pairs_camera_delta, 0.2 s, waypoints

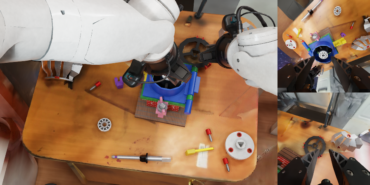R 195 -104 965, -14 -17 97, 97 -22 10, 31. L 58 -51 832, 18 22 96, -74 -61 28, 50. Camera 924, 0 -39 -92

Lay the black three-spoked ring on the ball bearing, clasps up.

R: position x=+0 y=-1 z=+5 rotation rx=-0.7 ry=+0.3 rz=+0.5 | L: rotation rx=+0.0 ry=+0.0 rz=+0.1 grip=+1
